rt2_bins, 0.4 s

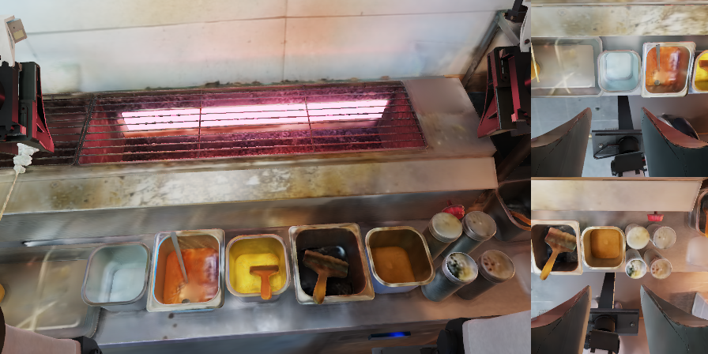R 269 -327 464, 50 1 -86, 3 -100 0, 46. L 278 329 456, 47 -3 -88, 0 -100 3, 46. Camera -63 19 850, 56 -3 -83, -5 -100 0

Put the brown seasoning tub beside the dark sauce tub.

0 128 128 128 128 128 128 120 128 128 128 128 128 128 120
